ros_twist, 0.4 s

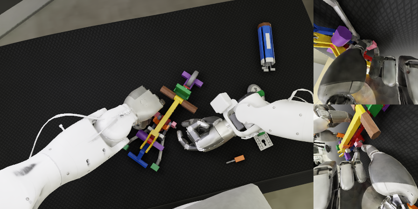R 378 -50 48, 57 65 -50, 70 -70 -11, 16, tips -41 -84 194, -38 -107 194, -20 -77 100, 0 -78 94, 18 -84 82. L 454 22 24, 10 -13 -99, 72 -68 16, 15, tips -41 85 191, -41 109 192, -22 77 101, -3 78 96, 16 84 85. Camera 239 62 940, 25 -6 -97, -24 -97 0

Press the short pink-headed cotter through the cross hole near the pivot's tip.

right_twist: {linear: {x: -0.008, y: -0.009, z: 0.007}, angular: {x: 0.00, y: 0.00, z: 0.00}}
right_gripper: {position: 0.017}
right_thumb: {thumb_x: 0.000, thumb_y: 0.000, thumb_z: 0.000}
right_index: {index_x: 0.000, index_y: 0.000, index_z: 0.000}
right_middle: {middle_x: 0.000, middle_y: 0.000, middle_z: 0.000}
right_ring: {ring_x: 0.000, ring_y: 0.000, ring_z: 0.000}
right_little: {little_x: 0.000, little_y: 0.000, little_z: 0.000}
left_twist: {linear: {x: 0.000, y: 0.000, z: 0.000}, angular: {x: 0.00, y: 0.00, z: 0.00}}
left_gripper: {position: 0.000}
left_thumb: {thumb_x: 0.000, thumb_y: 0.000, thumb_z: 0.000}
left_index: {index_x: 0.000, index_y: 0.000, index_z: 0.000}
left_middle: {middle_x: 0.000, middle_y: 0.000, middle_z: 0.000}
left_ring: {ring_x: 0.000, ring_y: 0.000, ring_z: 0.000}
left_little: {little_x: 0.000, little_y: 0.000, little_z: 0.000}
